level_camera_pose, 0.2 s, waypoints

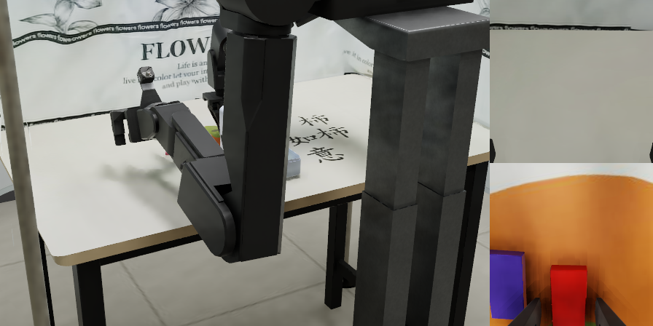R -31 586 1474, 4 100 -6, -95 2 -31, 34. L -215 524 1368, -46 35 81, 87 2 49, 99. Camera 601, 0 41 91, 100 0 0
R492647619504600494405502469034 L446631592454535581587502549099

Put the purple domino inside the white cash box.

R492643619504600494405502469036
